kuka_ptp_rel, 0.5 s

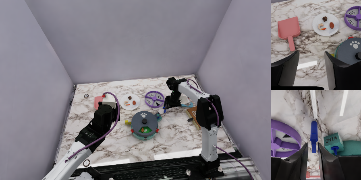R joints 11 121 101 -69 0 104, 403 -186 72, -1 1 -100, -100 5 1, 20. L joints -36 56 52 -19 -24 -8, 301 174 263, 92 -15 -36, -17 -98 -4, 51. Camera -100 73 882, 65 -4 -76, -9 -100 -2

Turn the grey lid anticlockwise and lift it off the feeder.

R: PTP_REL {A1 -0.08, A2 -1.26, A3 6.12, A4 -7.30, A5 0.59, A6 -1.17}
R: GRIP(20.3)
L: PTP_REL {A1 -8.51, A2 15.60, A3 17.53, A4 -17.32, A5 -5.77, A6 -12.64}
L: GRIP(50.4)
